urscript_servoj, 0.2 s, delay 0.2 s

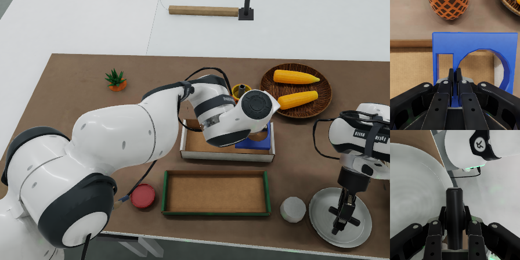R joints 20 -4 -18 -143 10 93 113, 239 -327 73, -71 14 -69, -63 32 71, 29. L joints -29 20 -18 -111 33 141 -68, 520 -52 99, 37 0 -93, 1 -100 0, 7. Camera -4 16 949, 52 10 -85, 10 -99 -6
servoj([0.3527, -0.0629, -0.3223, -2.4991, 0.1798, 1.6318, 1.9707]) # right
rq_move(170) # right
servoj([-0.5102, 0.3436, -0.3205, -1.9308, 0.5679, 2.4685, -1.1784]) # left
rq_move(236) # left

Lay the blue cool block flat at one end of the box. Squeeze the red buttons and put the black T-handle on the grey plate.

servoj([0.3506, -0.0523, -0.3224, -2.4973, 0.1791, 1.6328, 1.9656]) # right
rq_move(254) # right
servoj([-0.5083, 0.3361, -0.3211, -1.9385, 0.5665, 2.4692, -1.1766]) # left
rq_move(255) # left
